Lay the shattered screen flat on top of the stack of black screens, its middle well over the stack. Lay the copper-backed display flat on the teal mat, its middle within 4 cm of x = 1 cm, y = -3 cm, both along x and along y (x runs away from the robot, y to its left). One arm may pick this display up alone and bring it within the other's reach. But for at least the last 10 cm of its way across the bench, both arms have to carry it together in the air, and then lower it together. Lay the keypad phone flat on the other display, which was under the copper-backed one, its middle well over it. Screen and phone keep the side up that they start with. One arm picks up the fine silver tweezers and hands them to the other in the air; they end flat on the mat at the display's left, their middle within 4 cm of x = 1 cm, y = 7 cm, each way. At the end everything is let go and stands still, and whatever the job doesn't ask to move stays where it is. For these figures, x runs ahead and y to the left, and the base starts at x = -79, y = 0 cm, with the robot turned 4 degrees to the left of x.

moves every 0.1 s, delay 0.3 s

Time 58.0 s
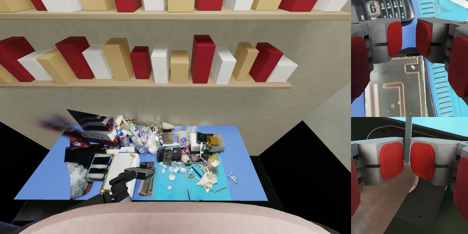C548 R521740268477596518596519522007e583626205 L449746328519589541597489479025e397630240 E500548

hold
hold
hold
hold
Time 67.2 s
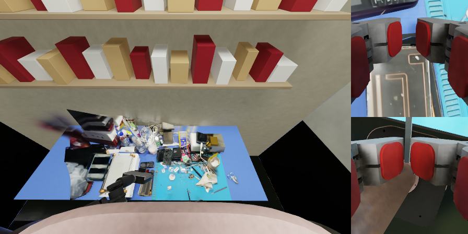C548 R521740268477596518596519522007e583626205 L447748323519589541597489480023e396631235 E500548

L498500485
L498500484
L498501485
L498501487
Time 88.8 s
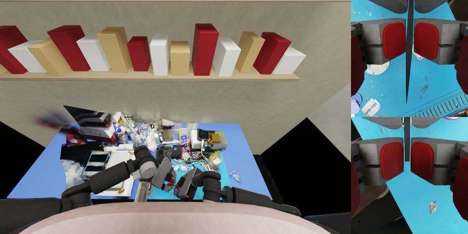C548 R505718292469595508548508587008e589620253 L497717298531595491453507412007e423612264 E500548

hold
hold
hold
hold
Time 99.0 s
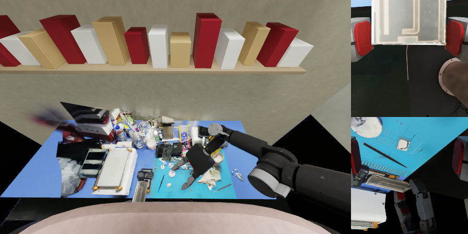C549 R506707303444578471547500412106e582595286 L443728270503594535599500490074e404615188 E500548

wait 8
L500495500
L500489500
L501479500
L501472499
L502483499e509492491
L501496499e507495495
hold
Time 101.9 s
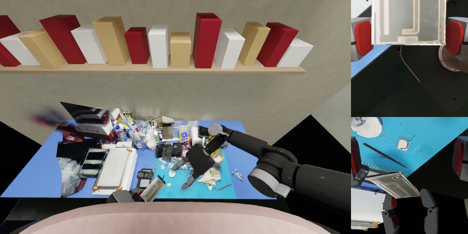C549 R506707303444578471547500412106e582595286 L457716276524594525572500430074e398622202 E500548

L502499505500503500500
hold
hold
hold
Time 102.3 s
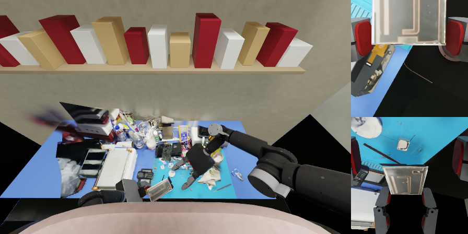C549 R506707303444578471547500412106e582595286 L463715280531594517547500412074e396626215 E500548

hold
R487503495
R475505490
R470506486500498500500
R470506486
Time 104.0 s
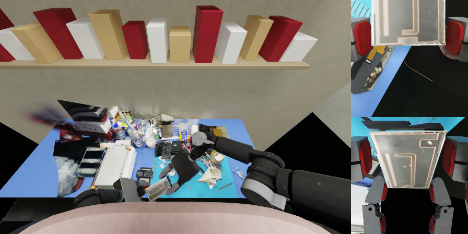C548 R486706297445578470547500412086e571594284 L464710284530594516547500412074e398626219 E500548

hold
hold
hold
hold
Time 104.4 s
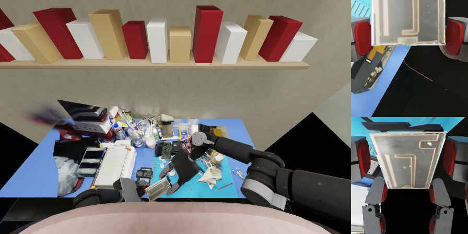C548 R486706296445578470547500412090e571594284 L464709284530594516547500412074e398627219 E500548

hold
hold
R500500500500500500506
hold
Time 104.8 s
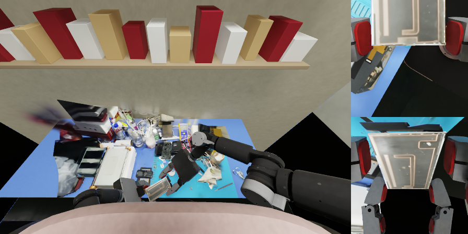C548 R486706296445578470547500412086e571594284 L464709284530594516547500412074e398627219 E500548

hold
R500501500500500500505
hold
hold
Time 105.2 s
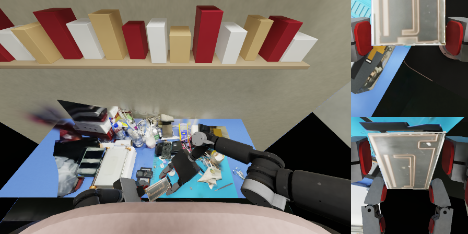C548 R486706296445578470547500412088e571594284 L464709284530594516547500412074e398627219 E500548

hold
hold
R500500500500500500506
hold
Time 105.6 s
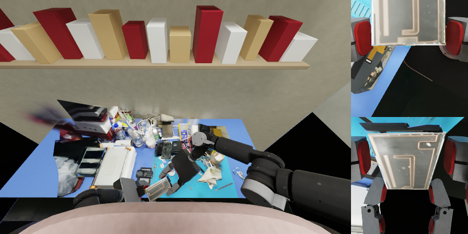C548 R486706296445578470547500412083e571594284 L464709284530594516547500411074e398627219 E500548

hold
R500501500500500500506
hold
hold
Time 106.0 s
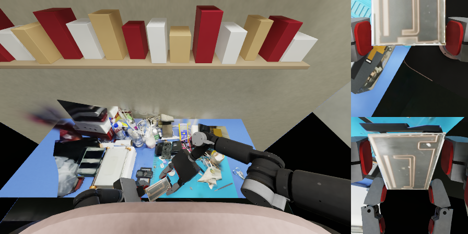C548 R486706296445578470547500412090e571594284 L464709284530594516546500411074e398627219 E500548

hold
hold
hold
hold
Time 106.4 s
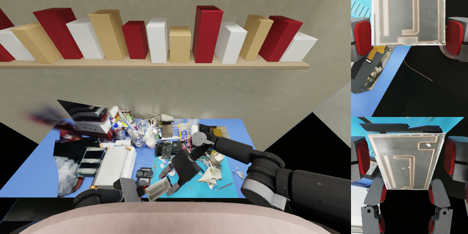C548 R486706296445578470547500412087e571594284 L464709284530594516546500411074e398627219 E500548

hold
R500500500500500500507
hold
hold
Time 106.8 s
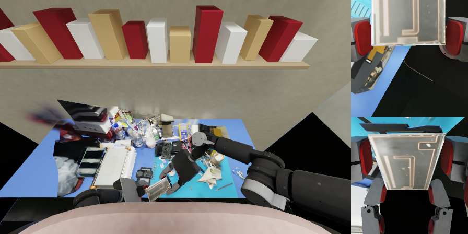C548 R486706296445578470547500412090e571594284 L464709284530594516546500411074e398627219 E500548

hold
hold
hold
hold
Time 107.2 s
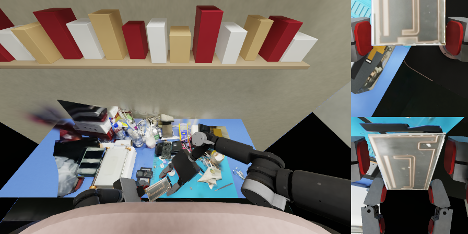C548 R486706296445578470547500412085e571594284 L464709284530594516546500411074e398627219 E500548

hold
R500501500500500500505
R500501500500500500492
R500501500500500500493
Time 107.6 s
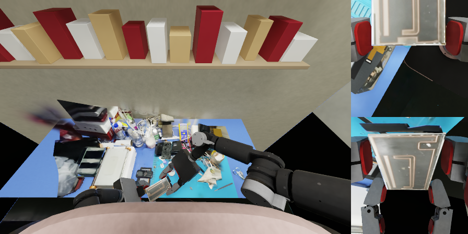C548 R486706296445578470547500412090e571594284 L464709284530594516546500411074e398627219 E500548

R500500500500500500508
hold
hold
R499501500500500500506
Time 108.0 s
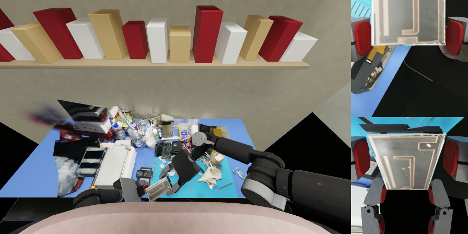C548 R486706296445578470547500412080e571594284 L464709284530594516546500411074e398627219 E500548

hold
hold
hold
R500500500500500500496
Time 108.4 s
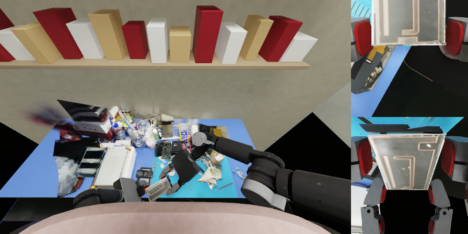C548 R486706296445578470547500412081e571594284 L464709284530594516546500411074e398627219 E500548

R500500500500500500495
R500501500500500500509
hold
R500500500500500500508
hold
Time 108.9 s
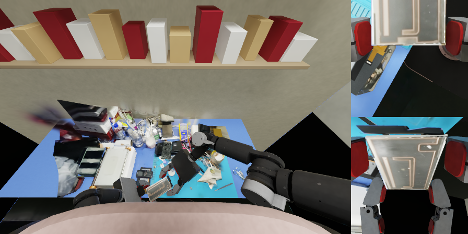C548 R486706296445578470547500412071e571594284 L464709284531594516546500411074e398627219 E500548

R500501500500500500506
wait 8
R515500500 L515501500
R530500500 L529501500
R536498501 L533497500
R536498501e543538479 L533497501e537491494
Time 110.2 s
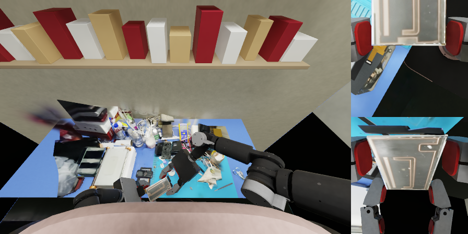C548 R487707296445578470547500412074e572594284 L465710284530594516547500412074e399626220 E500548

R536499501e547549475 L533498501e542499492
R541502498e542538479 L536501499
R539502500 L534500500
R537502501 L534500500
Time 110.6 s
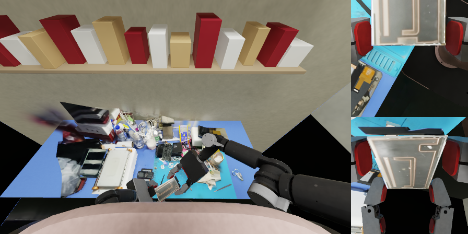C549 R501712293445578469547499412075e583605278 L479716281530594516547500412074e411626217 E500548

R528509500 L529506501e523495501
R519517501 L523511501e517496500
R509518500 L511514499
R502516500 L503515499
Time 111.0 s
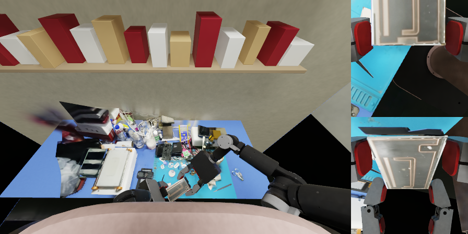C549 R516713294445578470548500412074e594612274 L493715281531594517547500412074e421624218 E500548

R499511500 L499512500
R499508500 L499508500
R499504500 L499504500
hold
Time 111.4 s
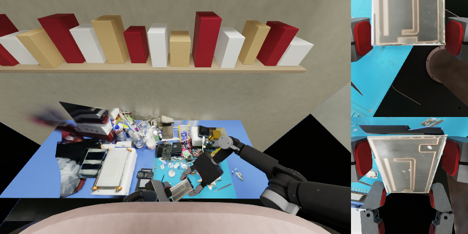C549 R518719294445578470548500412074e594610275 L496720281531594516547500412074e424624219 E500548

hold
hold
hold
R500500502 L500500501
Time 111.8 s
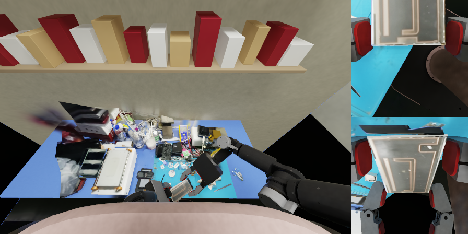C549 R518720293445578470548500412074e593609277 L496721281531594516547500412074e424624219 E500548

R500500503 L500500502
R499499502500500500511 L500500502501500500512
R499499501500500500511 L500499501500500500512
R500499500500500500510 L500498500500500499510
R500498500500500500515 L500498500500500500507
R500498500500500500511 L500499500500500500511
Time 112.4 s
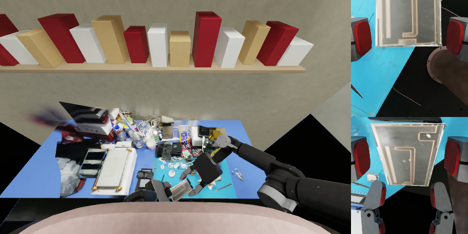C549 R518720294445578470548500412079e592608277 L496721281531594517547500412082e424624219 E500548

R500498500500500500511 L500499500500500500508
R504491503 L497487498
R508483505 L495476497
R514479507 L486473497
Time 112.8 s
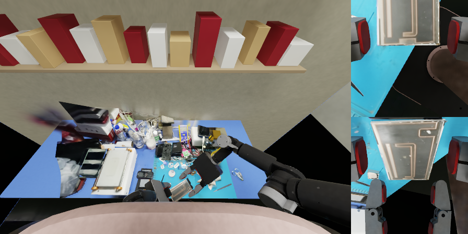C549 R518719294445578470548499412098e594609277 L496721281531594516547500412095e424624219 E500548

R517479507501499500507 L476473498
R524478508501499500508 L466475498500500500508
R529477509500500500509 L462475499500500500508
R518487507 L477486499e497499491
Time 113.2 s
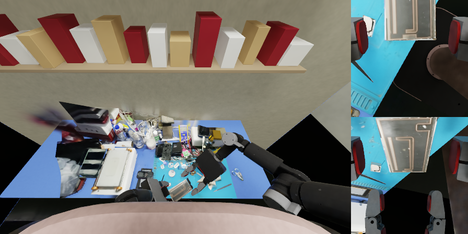C549 R523711296446578469548499413098e599611275 L490709280531594516547500412097e423624216 E500548

R505497504 L495497500e503498494
hold
hold
hold
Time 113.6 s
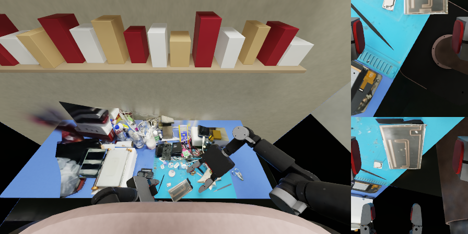C549 R530705299445578470548499412106e605610275 L479703281530594517547501411105e420624213 E500548

hold
hold
hold
hold
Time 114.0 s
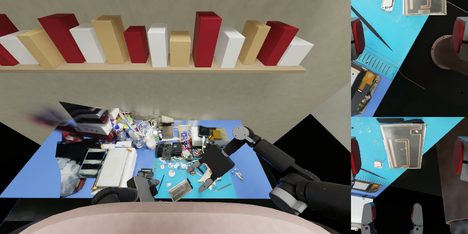C549 R530704299445578470548499412106e605610275 L479703280530594517546501411105e420624213 E500548

hold
hold
hold
hold
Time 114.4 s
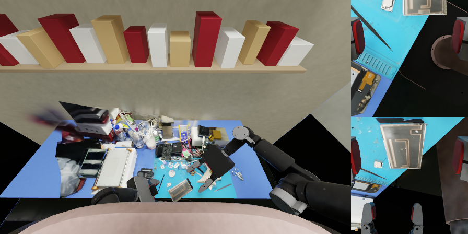C549 R530704299445578470548499412106e605610275 L479703280530594517546501411105e420624213 E500548

hold
hold
hold
hold
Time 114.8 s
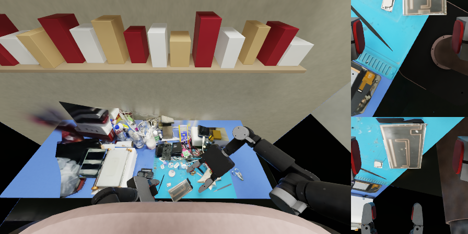C549 R530704299445578470548499412106e605610275 L479703280530594517546501411105e420624213 E500548

done
